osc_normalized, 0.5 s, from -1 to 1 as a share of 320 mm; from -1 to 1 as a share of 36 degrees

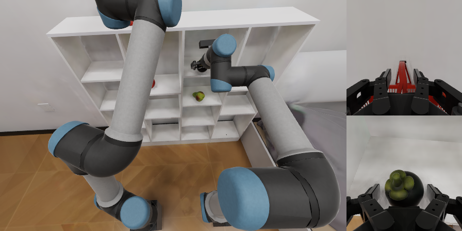R 616 -115 814, 69 6 -72, 8 -100 0, 80. L 643 220 1252, 100 8 -4, 8 -100 -1, 40. Camera -63 66 1252, 63 -1 -78, -5 -100 -3

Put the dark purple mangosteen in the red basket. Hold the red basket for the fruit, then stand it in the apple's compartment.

[-0.002, -0.001, 0.005, 0.011, 0.001, 0.002, 0.63, -0.001, 0.002, 0.003, 0.000, 0.000, 0.000, 1.00]
